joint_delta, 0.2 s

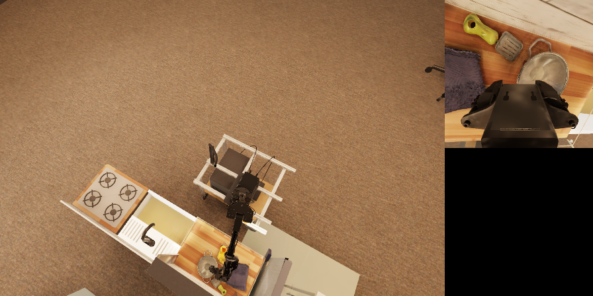R joints 17 23 11 -15 55 9, 354 60 60, 7 -24 -97, 26 -93 25, 45. Camera 329 73 1335, -38 -22 -90, -49 87 0

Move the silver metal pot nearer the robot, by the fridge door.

R499499496503500518501
